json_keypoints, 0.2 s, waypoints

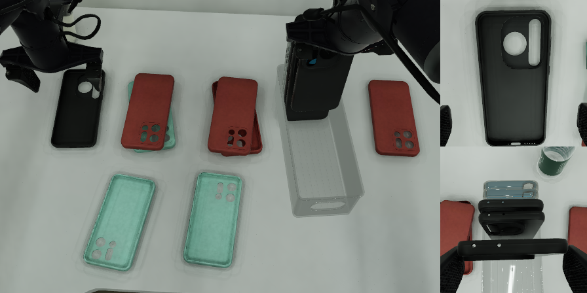R 467 -148 219, 49 6 -87, 12 -99 1, 79. L 477 265 81, 8 -1 -100, 9 -100 2, 98. Camera 20 -28 691, 50 4 -86, 8 -100 0
{"right": {"points": [408.2, -154.3, 323.9, 460.8, -98.7, 219.2, 473.0, -196.5, 219.8]}, "left": {"points": [466.7, 266.4, 200.6, 482.1, 206.2, 82.0, 471.2, 324.2, 79.9]}}

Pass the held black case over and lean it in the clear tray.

{"right": {"points": [416.1, -152.3, 286.8, 465.7, -102.9, 179.9, 476.5, -190.2, 180.8]}, "left": {"points": [472.5, 264.4, 175.1, 482.3, 203.5, 56.1, 472.2, 322.9, 54.4]}}
